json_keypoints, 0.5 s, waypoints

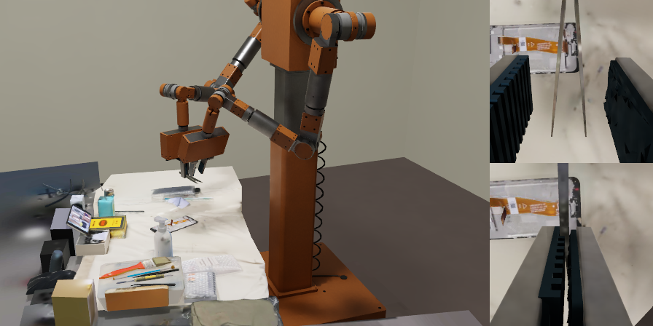R 408 -8 178, 0 0 -100, -94 -33 -1, 1. L 382 62 211, 15 -39 -91, -94 -35 0, 30. Base. Camera 771 1803 887, -29 -89 -34, -95 31 0
{"right": {"points": [407.5, -8.3, 297.5, 418.0, -4.2, 177.6, 397.9, -11.3, 177.5]}, "left": {"points": [364.9, 108.9, 319.7, 359.2, 53.0, 210.8, 405.8, 70.2, 210.9]}, "base": [0.0, 0.0, 0.000]}

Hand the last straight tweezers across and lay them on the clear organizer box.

{"right": {"points": [403.0, -0.8, 313.5, 413.0, 2.2, 193.6, 394.2, -4.6, 193.5]}, "left": {"points": [364.7, 108.9, 319.8, 358.9, 52.8, 210.9, 406.2, 70.3, 211.1]}}
